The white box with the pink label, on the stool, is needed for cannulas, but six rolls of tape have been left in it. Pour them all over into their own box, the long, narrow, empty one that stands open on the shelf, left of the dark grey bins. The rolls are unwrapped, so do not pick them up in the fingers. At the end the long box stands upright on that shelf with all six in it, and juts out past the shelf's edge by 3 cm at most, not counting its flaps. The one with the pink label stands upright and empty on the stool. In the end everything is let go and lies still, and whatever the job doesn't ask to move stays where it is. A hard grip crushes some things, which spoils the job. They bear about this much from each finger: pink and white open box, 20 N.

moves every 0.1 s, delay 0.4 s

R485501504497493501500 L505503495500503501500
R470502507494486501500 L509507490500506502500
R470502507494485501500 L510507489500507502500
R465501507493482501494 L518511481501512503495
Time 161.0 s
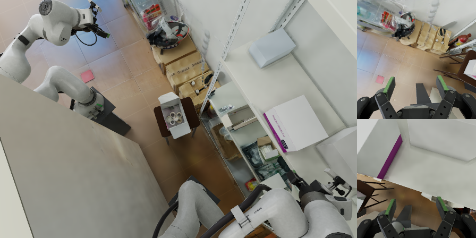C577 R623710237532587538576501434090e497690167 L394748435532588534575498434091e309703312

R461501507492480501494 L524514473501516504495
R467501505493482501500 L523513474501515504500
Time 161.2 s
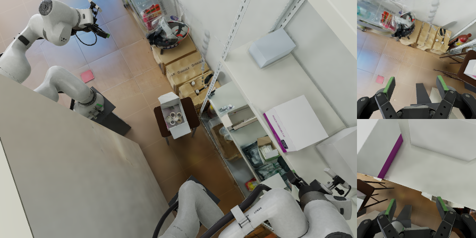C577 R621711238530587538577501436090e497691167 L394748435532588534575498434091e309703313

R467501506492482501500 L525515471501516504500
R466503507492480501500 L527516469501518504500
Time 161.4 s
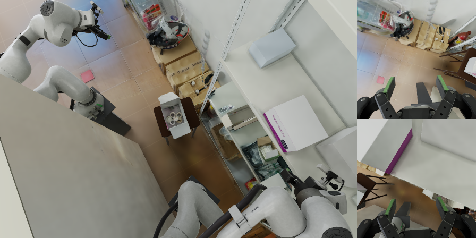C577 R617712240527589537582500442090e497691166 L395749434532589532572499431091e308703313

R470502506492482501500 L524514471501516503500
R470503507492481501495 L527515469501518503494
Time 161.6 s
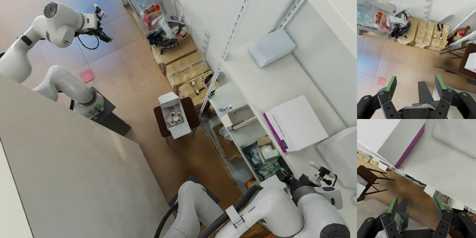C577 R610713242521591536588499452084e497692164 L399752430532590530566501425086e306703315

R469504508492480501495 L528516468501519503494
R473503506493482500500 L526514472501517503495
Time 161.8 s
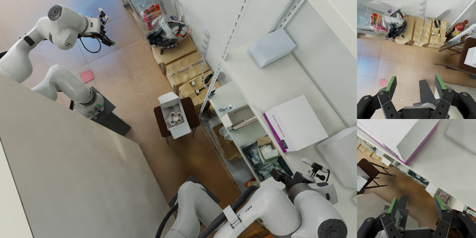C577 R607713243518592535590498457084e497693163 L402754427532590528562503421086e304703316

R473504508492481500500 L528516471501518503500
R471506509492480501500 L530517470501519504500
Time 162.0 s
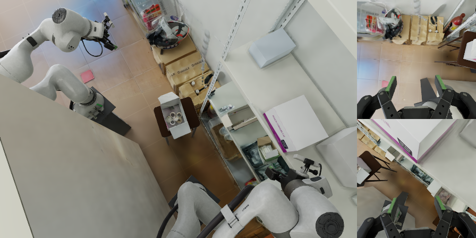C577 R601715245513594532595498467083e498693162 L406757422532591525553504415085e302703319

R475505508492482500500 L527516473501517503500
R475507510492481500494 L529517472501518504493
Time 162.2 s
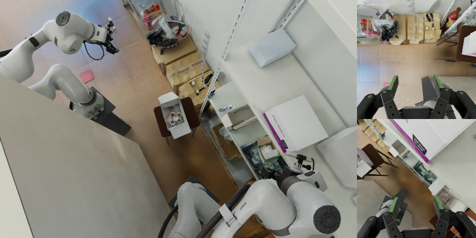C577 R597716247509595530597498476079e500693161 L409760417532592522545506411080e300703321

R476510511491479500494 L531518470501519504493
R479510510492482500500 L528516473500517503495
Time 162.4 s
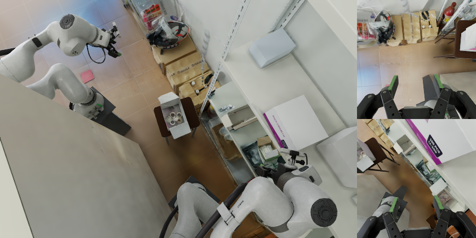C577 R594717248507596528598498483079e500693161 L412761414532592521539507408080e299702323

R480512512491481500500 L529517471500518504500
R479514513491480500500 L530518470500519504500
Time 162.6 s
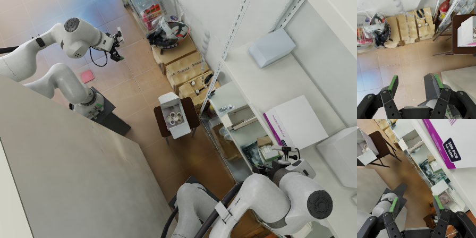C577 R590718250504597525600498492079e502693160 L415764410532593518531508405079e299700327

R482512511492482500500 L527515473500517504500
R482514513492481499495 L529516471500518504494
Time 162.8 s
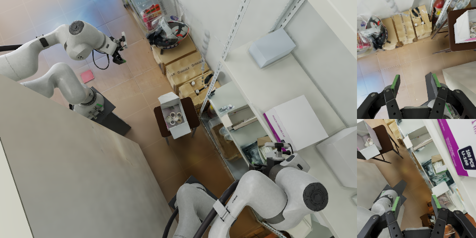C577 R586719252502597522600498501073e503692160 L419766406531594516522510403073e299698330

R481515514491479499495 L532516470500519505494
R484514512492481498500 L529513473500517504495
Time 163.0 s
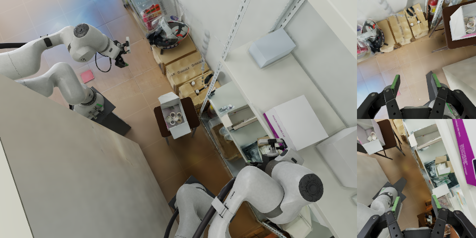C577 R582722255499598518599499513073e506691160 L423770401530594513511510401073e300695335

R484515513492481497500 L532513472500517505500
R484517515492479496500 L534514470500519505500
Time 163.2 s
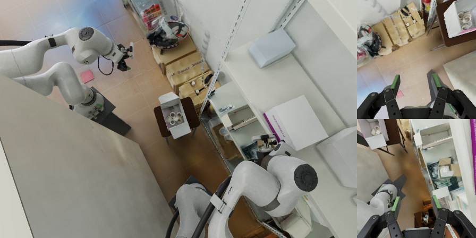C577 R580723257497599515598500519073e507691161 L426772398529595512505511401072e301693337

R487515513493482496500 L531512473500517504500
R487516516493481495494 L533514471500518505493
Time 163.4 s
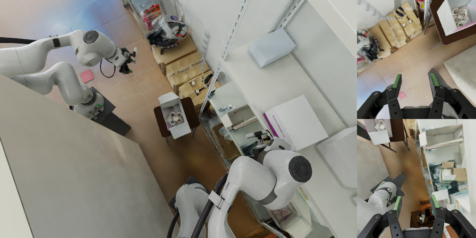C577 R576726261496599511595501531068e510689162 L430776393527596509494511401067e304690342

R489518518493480494494 L534515470500519505493
R492516517495482494495 L531513473500517504495
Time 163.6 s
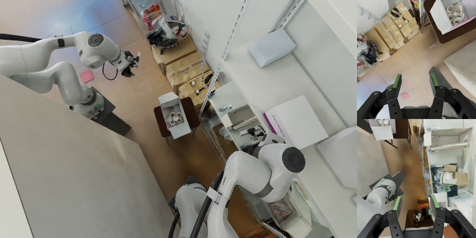C577 R574728263496600508593501537068e511689162 L432778390526596508488512401067e307688344

R492518521495481493500 L533514471499517505500
R493519524496479491500 L534516469499519505500
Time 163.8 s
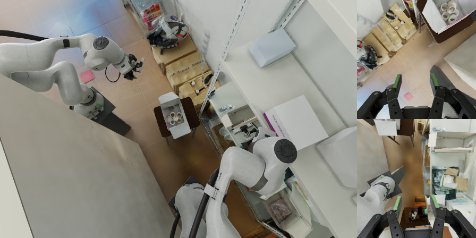C577 R571731265496600504589502545067e513688163 L436780386524597506479512403066e311685347

R494516522497482492500 L531513472499517505500
R495519524497481491495 L533515470500518505494
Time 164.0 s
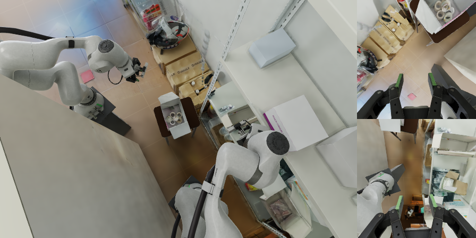C577 R568734268498600499584502555062e515686165 L441783381522597505468512406060e317682351

R496521526498480490495 L535516469500519505494
R498519523498482491500 L532514472500517504495
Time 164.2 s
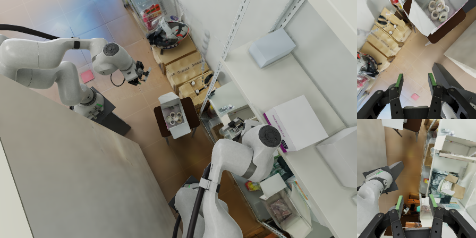C577 R566736271501600496578501562062e516685166 L444785377520598503460511409060e323679353

R499522525498481491500 L534516470499517505500
R501524528498480490500 L535517469499519505500
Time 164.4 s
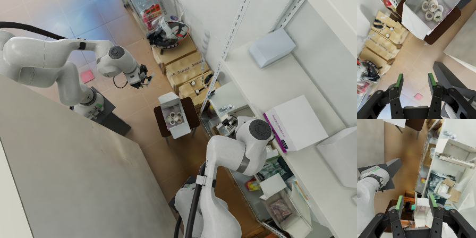C577 R565739274504600495574500567061e517685167 L447787374518598502454510412059e327678355

R503521525498482491500 L532515472499517505500
R504525528498481491495 L533516470500517505493
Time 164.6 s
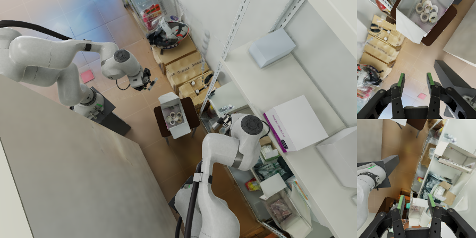C577 R564742277509599494568499573056e518684169 L450790370516599501446509416053e333677356

R505527530498479490495 L535517468500519505493
R505524527499481491500 L531515472500517505495
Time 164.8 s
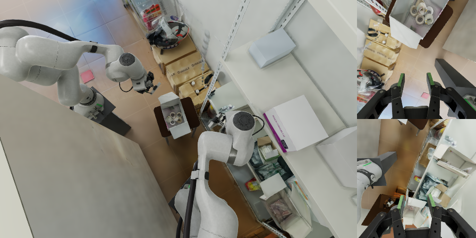C577 R563745281513599493561497579056e519683171 L454792367513599500439508421053e339676357

R506527529498481491500 L532516472500518505500
R508529531498480491500 L533517472501519506500
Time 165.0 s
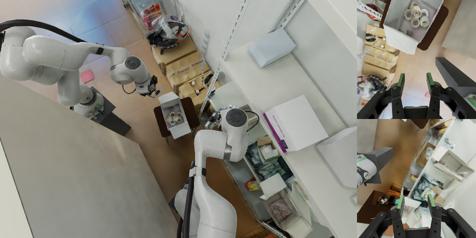C577 R563749284518598493554496584056e520682173 L457795363511599499432507427053e346675358

R508526529499482492500 L529515475501517505500
R510528531499481492495 L529515473501517506494
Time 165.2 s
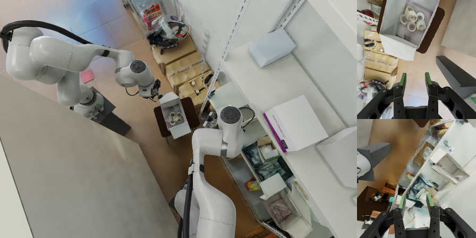C577 R563753288522597494546495589051e521681175 L461797358509600498426505433046e352675358

R511530532499480492495 L528515473501518507494
R511528531499481492500 L527513475501517507495
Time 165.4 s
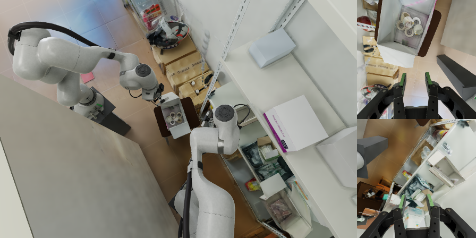C577 R563757292527596495538495592051e522680178 L465800354507600497421504439046e358676359

R511530532498481492500 L524511479501514506500
R512531533499481491500 L521509483501512505500
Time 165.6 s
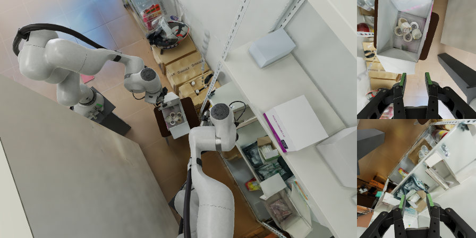C577 R565762297531595497527494596050e523678183 L470803349504600497415502447045e366677359

R512530533499481492500 L517507487501511504500
R513532533499481492496 L511503491501508503500
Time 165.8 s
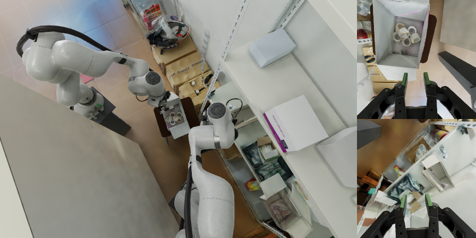C577 R566766301534594499520494598046e523678186 L472805346502600497412500453040e370679359

R515533534499481492500 L507499495501505503500
R517532534499482492500 L504497498501503502500
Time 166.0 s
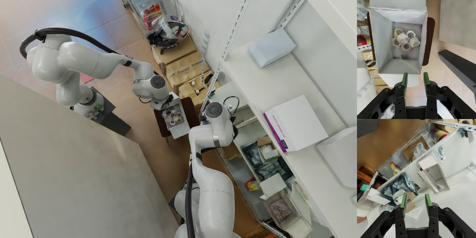C577 R567770305538592501512494599046e524677190 L475807343500600497409499458040e375680358

R519533534499482492500 L502495499502503502500
R519534535500481492500 L501495499502502502500
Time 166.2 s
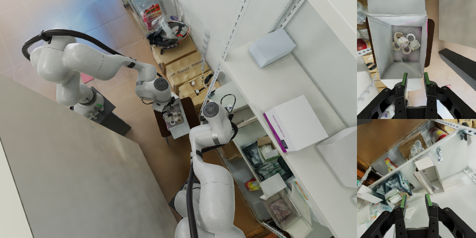C577 R569776310542590505500495600046e525676196 L478809341498600497407498463040e379682358

R519531535500482493500 L501496499501502502500
R515523528500487495500 L501497499
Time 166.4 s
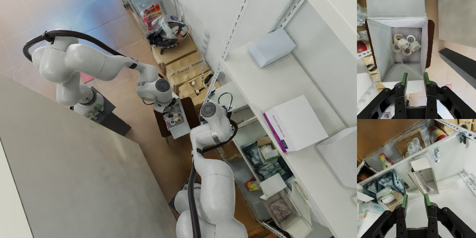C577 R571781315546589508491496600042e526675202 L478810340498600497407497464040e380682358

R514518526501490496500 L501498499
R513514526502491496500
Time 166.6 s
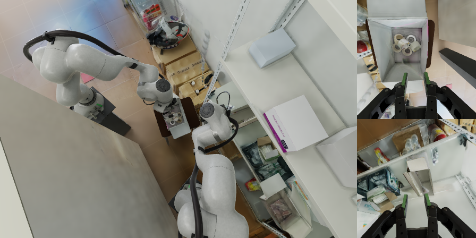C577 R573787319549587512482497598042e527675208 L478809341497600498407497464040e380682358

R512512525503492496500
R511511522503494496500
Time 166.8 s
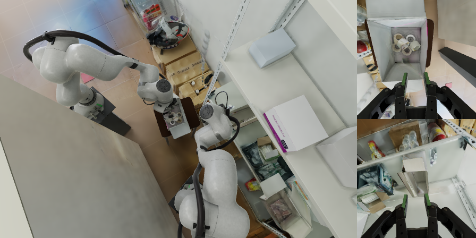C577 R575791321550586514475498597042e528676212 L479809340497600498406496465040e380682358

R510509520503495497500
R509507518503496498500
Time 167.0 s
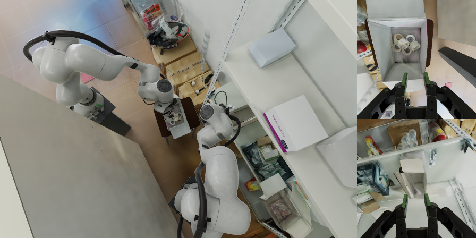C577 R576794324551585516470500595042e529676216 L479808340496600498406496465040e380682358

R509505516503496499500
R509504515503497499500
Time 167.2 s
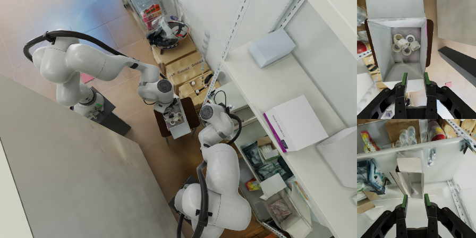C577 R577796326552584518466501594042e530677219 L479808340496600498406496465040e380682358

R508504514503497499500
R508504515503497498500
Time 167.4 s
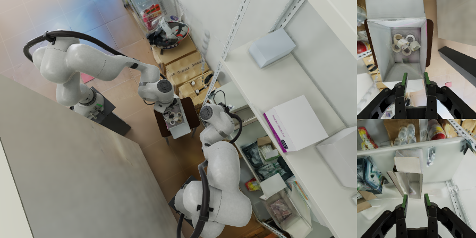C577 R578798328553583520463501593042e531677221 L479808340496600498406496465040e380682358

R506503513503498499500
R505501511503499500500
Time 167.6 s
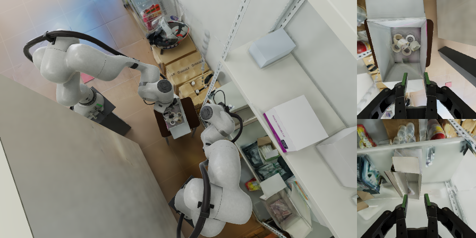C577 R579799329553582521461502592042e532678223 L479808340496600498406496465040e380682358

R504499509503500500500
R504497508503500500500
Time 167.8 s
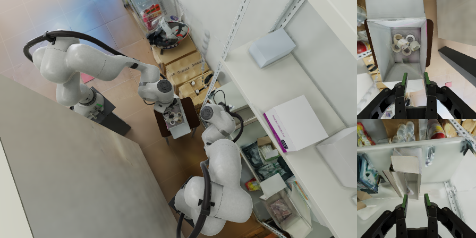C577 R579800330553582522459502591042e532678224 L479808340496600498406496465040e380682358

R504497508503500500500
R504497507503500500500
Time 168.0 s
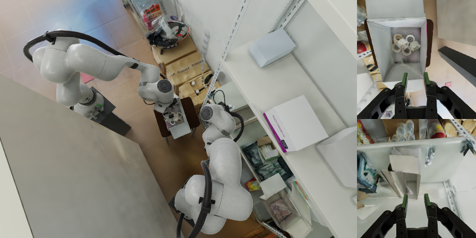C577 R580801331553582522458502591042e533678226 L479808340496600498406496465040e380682358

R504498506
R503499504
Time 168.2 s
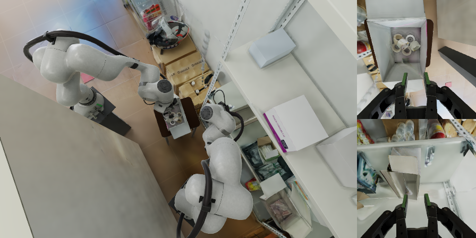C577 R580801331553582522458502591042e533678226 L479808340496600498406496465040e380682358

R501500502
hold
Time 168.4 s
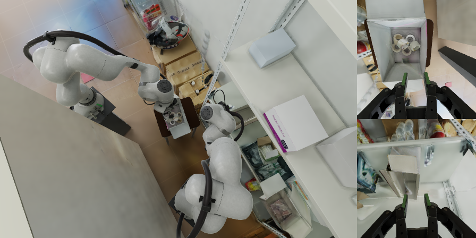C577 R580801332553581523458502591042e533678226 L479808340496600498406496466040e380682358

hold
hold
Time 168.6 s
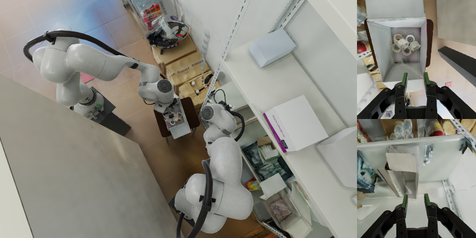C577 R581800333553581524458501591042e533678226 L479808340496600498406496466040e380682358

hold
R504512502500501500500 L495508489
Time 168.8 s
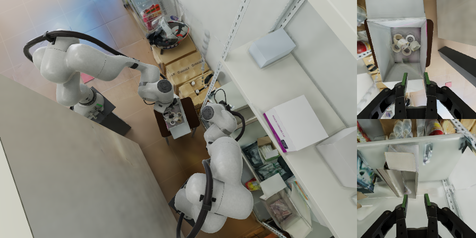C577 R581800333553581524458500591042e533679226 L479808340496600498406496466040e380682358

R509525505500502500500 L491515477
R510527505 L490517475
R512534507 L490528474
R513538509500502501500 L491537477
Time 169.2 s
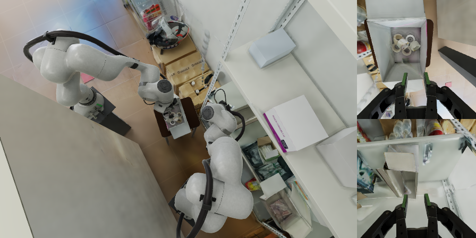C577 R581801333553581525458500591042e533679227 L479808340496600498406496466040e380682358

R512535509 L494540486
R511532509 L497540492
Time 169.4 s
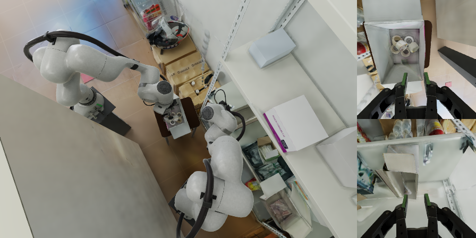C577 R582803333554581524459500591042e534679229 L478809337495600498406495467040e381683358

R509528509 L499537497
R508525508 L501534499
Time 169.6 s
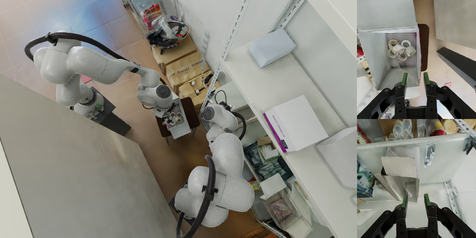C577 R584809334554581524460500592042e536682234 L476813332495600498406495467040e382683357

R508524507 L501533499
R508524507 L501532500
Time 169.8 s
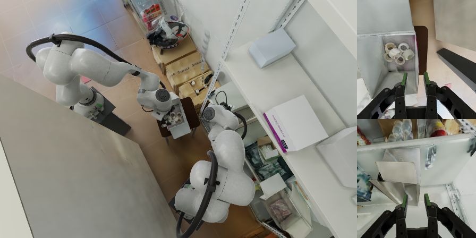C577 R586815335554581523461500592042e538684238 L475819331495600498406494467040e385685356

R506517506 L501524501
R504510505 L501516501
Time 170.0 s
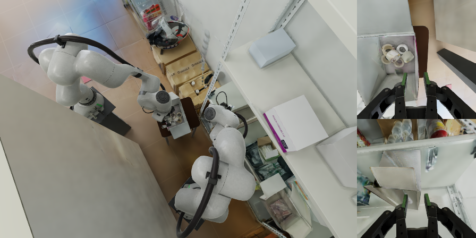C577 R587818335554581523461500592042e539685241 L475823331495600498406494467040e387686356

R502503504500500500460 L501508502501499498462
R501499503501500500460 L502504502501499498462
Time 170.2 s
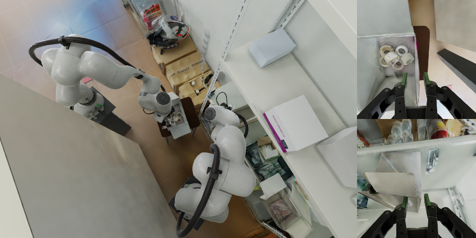C577 R588821336554581523461500592042e540687244 L475827330495600498406494467040e390688356

R501498502501500500461 L502503502501498498465
R500498502501500500472 L502503502501498498475
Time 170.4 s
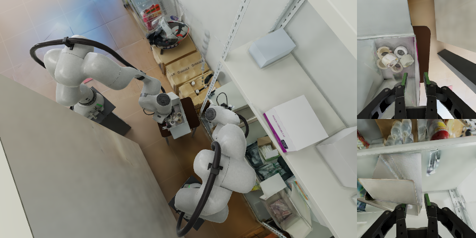C577 R588825336554581523461500592042e541688246 L474830330495600497406494467040e392689356

R500499501500500500482 L501503502501498498485
R500499500500500500493 L499503501501499499494
